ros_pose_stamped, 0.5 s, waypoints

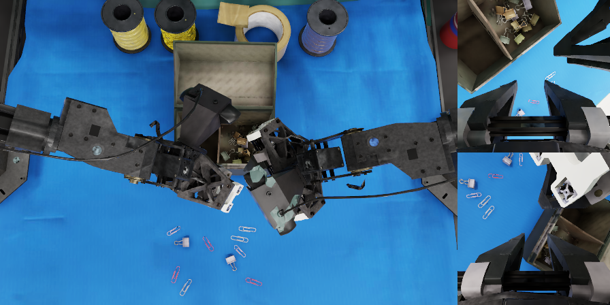R -49 -44 124, -3 56 -83, 80 51 31, 27. L -52 20 118, 3 -42 -91, -53 -78 35, 35. Camera -159 11 781, 23 -2 -97, 1 -100 2
right_pose: {position: {x: -0.0489, y: -0.0444, z: 0.1240}, orientation: {x: -0.423, y: -0.858, z: -0.254, w: 0.143}}
right_gripper: {position: 0.0265}
left_pose: {position: {x: -0.0522, y: 0.0204, z: 0.1181}, orientation: {x: 0.939, y: -0.265, z: 0.072, w: 0.205}}
left_gripper: {position: 0.0354}

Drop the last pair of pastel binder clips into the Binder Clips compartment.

right_pose: {position: {x: -0.1810, y: -0.0160, z: 0.0619}, orientation: {x: -0.483, y: -0.838, z: -0.170, w: 0.190}}
right_gripper: {position: 0.0273}
left_pose: {position: {x: -0.1450, y: 0.0783, z: 0.0659}, orientation: {x: 0.988, y: -0.097, z: 0.024, w: 0.120}}
left_gripper: {position: 0.0353}
